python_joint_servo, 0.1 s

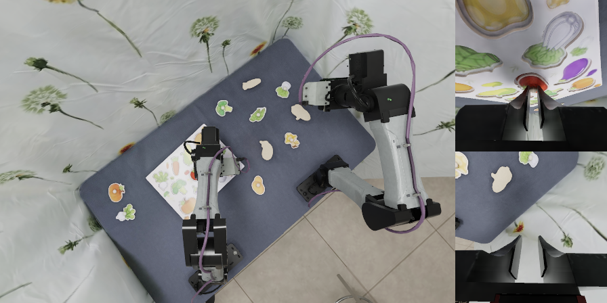R joints -28 67 74 -72 -4 -82, 211 -389 235, 40 -13 -91, 74 -54 40, 30. L joints -38 119 81 -61 -8 85, 304 88 24, -4 19 -98, -83 54 14, 13. Camera 211 25 964, 9 -7 -99, -63 -78 0
right.servo_j([-0.489, 1.170, 1.286, -1.258, -0.067, -1.439])
right.gripper.move(0.030)
left.servo_j([-0.660, 2.074, 1.419, -1.066, -0.133, 1.489])
left.gripper.move(0.013)

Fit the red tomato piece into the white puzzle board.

left.servo_j([-0.670, 2.084, 1.431, -1.064, -0.131, 1.472])
left.gripper.move(0.000)
